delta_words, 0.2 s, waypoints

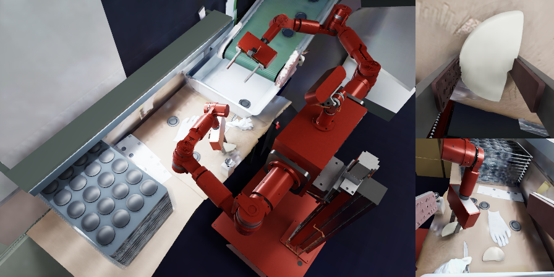R 128 926 921, -65 41 -64, -74 -16 65, 94. L 82 1255 745, 27 96 -4, 14 0 99, 48. Camera 1281, 0 85 53, 100 0 0

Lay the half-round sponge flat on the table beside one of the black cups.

R right 0 L up 11 tipaway 0 close 7
